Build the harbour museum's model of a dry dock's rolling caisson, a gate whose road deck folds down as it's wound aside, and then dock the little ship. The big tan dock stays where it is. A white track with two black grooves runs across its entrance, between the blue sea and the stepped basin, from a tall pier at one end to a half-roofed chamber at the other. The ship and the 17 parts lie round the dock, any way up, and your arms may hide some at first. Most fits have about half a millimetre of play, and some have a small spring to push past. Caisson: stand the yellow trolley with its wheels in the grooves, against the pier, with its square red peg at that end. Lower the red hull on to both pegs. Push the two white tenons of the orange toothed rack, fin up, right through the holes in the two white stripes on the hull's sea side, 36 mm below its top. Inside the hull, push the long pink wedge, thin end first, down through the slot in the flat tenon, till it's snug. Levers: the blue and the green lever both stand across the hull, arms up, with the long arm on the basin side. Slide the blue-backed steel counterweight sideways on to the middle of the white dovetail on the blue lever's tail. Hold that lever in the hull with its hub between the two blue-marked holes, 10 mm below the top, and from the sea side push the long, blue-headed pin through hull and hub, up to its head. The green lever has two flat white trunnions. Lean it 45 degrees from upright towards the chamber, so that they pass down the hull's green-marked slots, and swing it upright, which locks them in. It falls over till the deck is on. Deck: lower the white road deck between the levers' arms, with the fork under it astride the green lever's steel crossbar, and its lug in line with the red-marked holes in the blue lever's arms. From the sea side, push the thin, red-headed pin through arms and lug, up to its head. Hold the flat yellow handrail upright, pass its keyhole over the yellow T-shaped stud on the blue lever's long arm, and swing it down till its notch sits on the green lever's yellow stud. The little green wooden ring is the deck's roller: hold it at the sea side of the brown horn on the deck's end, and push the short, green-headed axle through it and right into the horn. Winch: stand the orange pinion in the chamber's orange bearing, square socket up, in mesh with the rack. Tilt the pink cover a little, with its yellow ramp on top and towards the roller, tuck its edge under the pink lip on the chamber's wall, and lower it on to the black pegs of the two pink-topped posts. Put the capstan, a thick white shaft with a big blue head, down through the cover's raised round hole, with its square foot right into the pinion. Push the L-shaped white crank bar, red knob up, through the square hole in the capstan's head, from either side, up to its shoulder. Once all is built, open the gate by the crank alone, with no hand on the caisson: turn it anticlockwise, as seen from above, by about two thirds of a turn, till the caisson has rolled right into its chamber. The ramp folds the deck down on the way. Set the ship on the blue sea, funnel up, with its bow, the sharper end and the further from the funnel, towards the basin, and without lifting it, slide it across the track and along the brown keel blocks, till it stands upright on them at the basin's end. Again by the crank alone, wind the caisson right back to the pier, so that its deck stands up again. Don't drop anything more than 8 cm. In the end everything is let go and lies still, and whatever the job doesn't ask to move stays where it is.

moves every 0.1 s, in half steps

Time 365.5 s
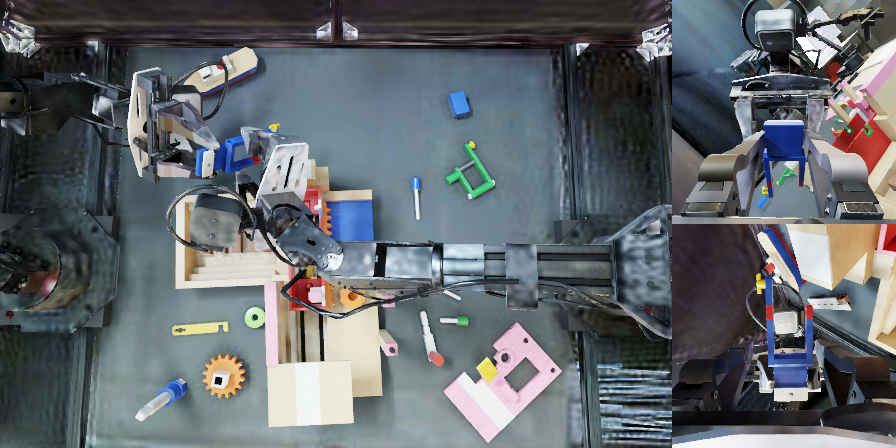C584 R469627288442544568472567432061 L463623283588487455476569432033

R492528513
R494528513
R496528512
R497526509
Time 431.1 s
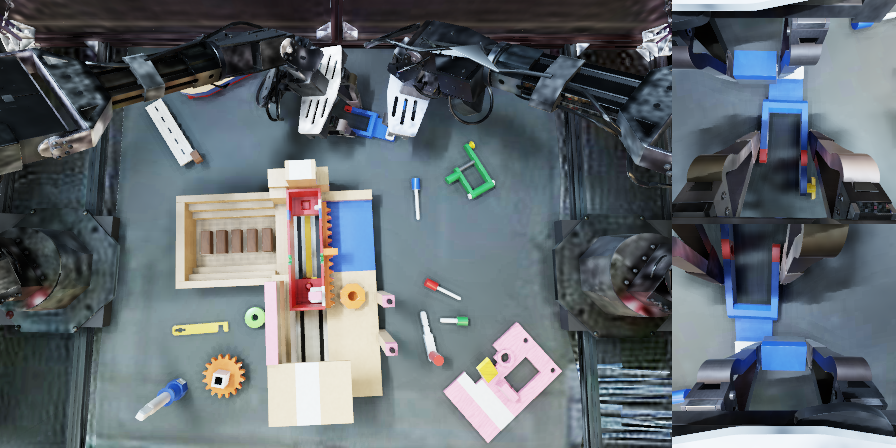C584 R528671320499600501521499598040 L510674316549586487477499403045

R498502494497482497490 L499500504
R499504496497482497490 L499500504
R499504496497492499490 L497502505
R501504496497502499490 L497502505
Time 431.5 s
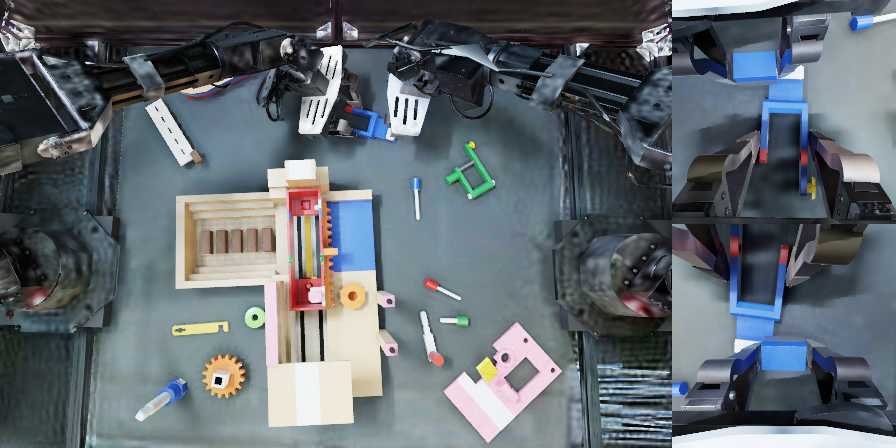C584 R528671320499600501514499599040 L510674316549586487477499403045

R501506496497506499490 L499502504
R503506495497510499490 L497502505
R503506495497506499490 L497502505
R501504496 L497502505
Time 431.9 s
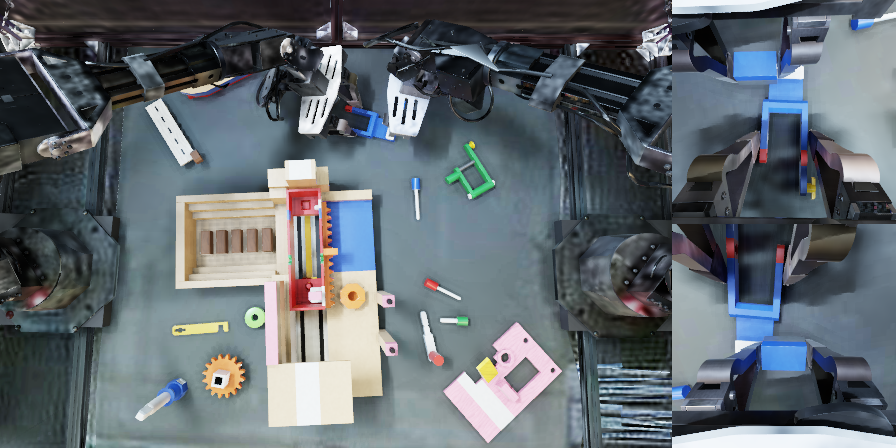C584 R528671320499600501518500598040 L510674316549586487477499403045

R501504496 L499502504
R500504494 L499502503
R503506495 L499502503
R501504496
R501504496 L499502503
R503506495 L499502504
R503506495 L499502504
R501504496
R500504494
R501504496
R501504496
R502506493
R502506493
R501504496
R501504496
R501504496
R501506491497504497490
R499504490497508499490
R500506487497510499490
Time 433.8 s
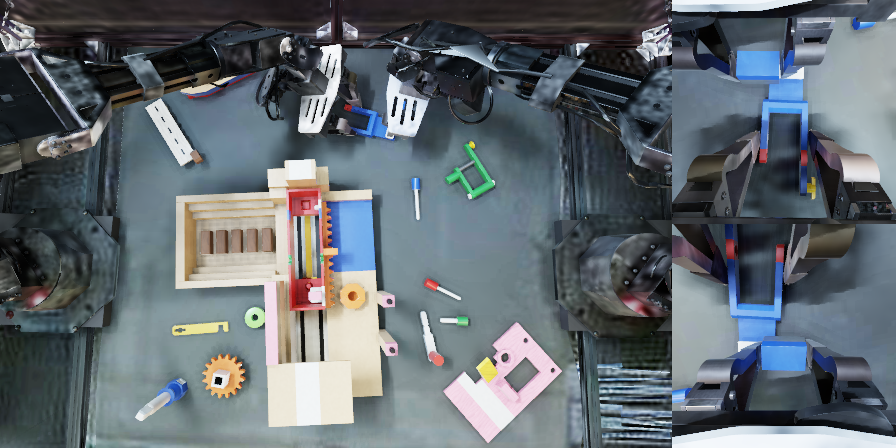C584 R528671320499600501522500598040 L510674317549586488477499403045

R497504486497510499490
R498504488499500498490
R499504490497490499490 L501502497
R498504494499486498490 L501502497
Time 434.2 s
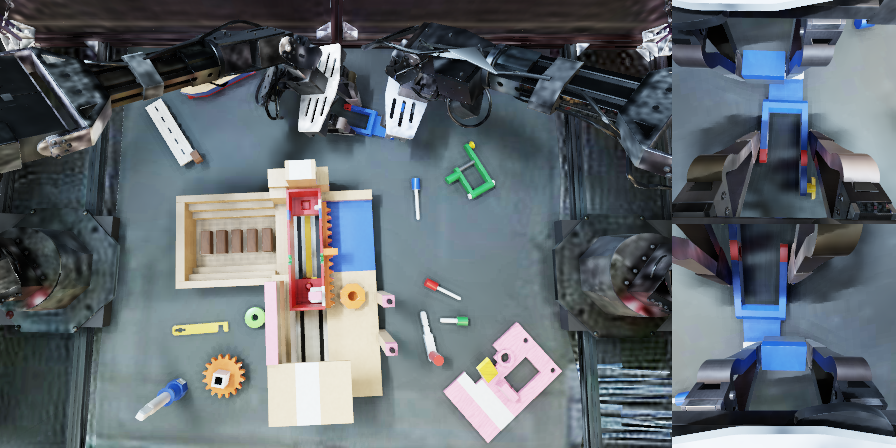C584 R527671319499600500523500597040 L510674317549586488478499403045

R498504494499484498490 L503500497
R498504494497484499490
R498504494497480497490
R498504494499486496490
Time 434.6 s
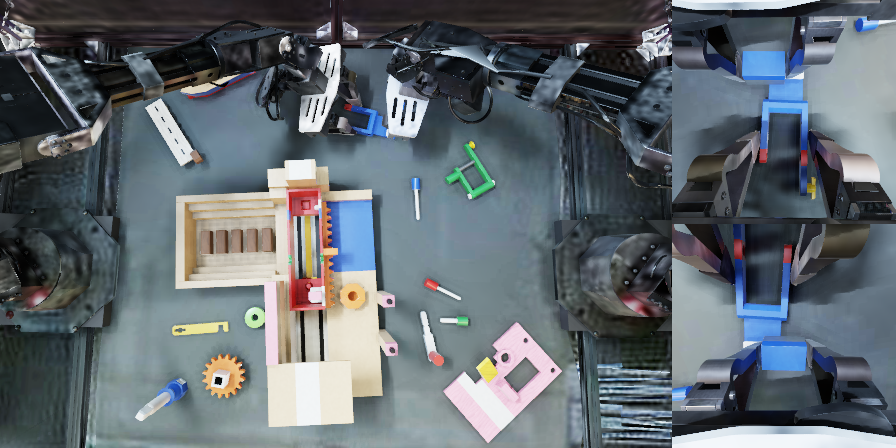C584 R528671319498600500518500598040 L510674317550586488479498402045

R497504492499494498490
R497506491499498498490 L499502496
R497504491499502498490 L499502496
R497506491
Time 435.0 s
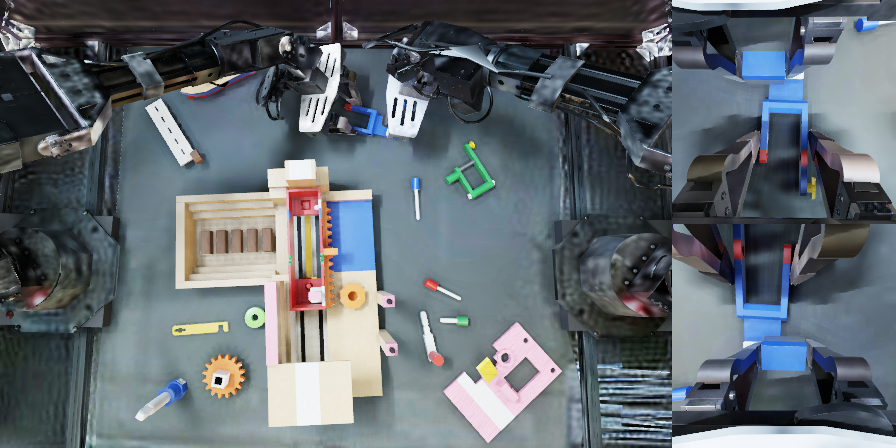C584 R528671319499600500519500598040 L510674317550586488479498402045

R497506491
R497506492 L499502496
R497504491
R497504491 L501502496
R499506492
R499506492
R497504492
R499506492
R497504492 L501502496
R499506492
R497504492
R499506492 L501502496
R499506492
R499506492
R499506490497502499490 L501500496
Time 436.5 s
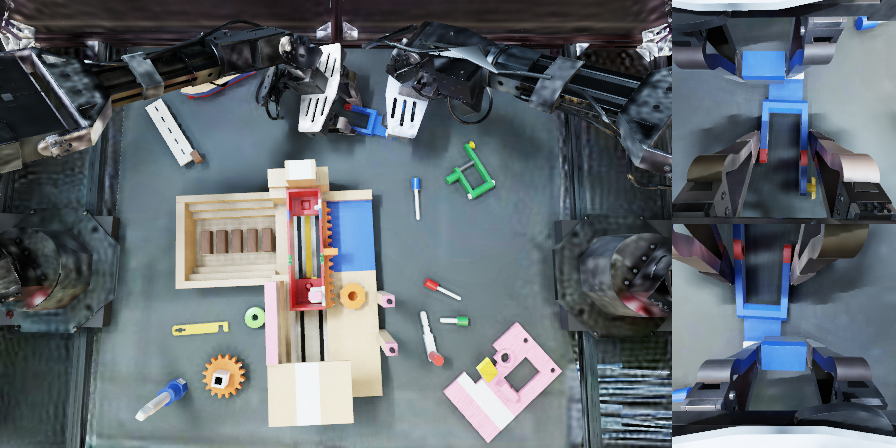C584 R527671319499600500519500598040 L510674317549586488478499402045

R498506488497506499490 L501500496
R497506486497508499490
R497504486499508498490
R498504488499498498490
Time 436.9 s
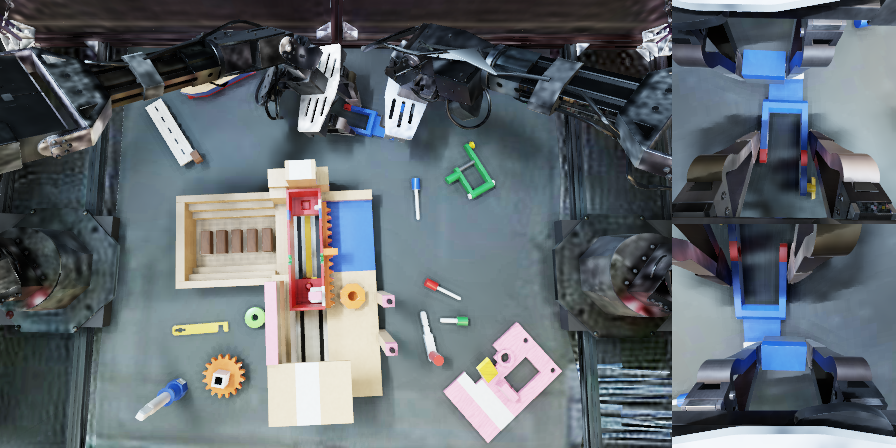C584 R527671319499600501524500597040 L510674317549586488477499403045

R497504491497490499490
R497504491497486499490
R497504491497484499490
R496502493499482498490
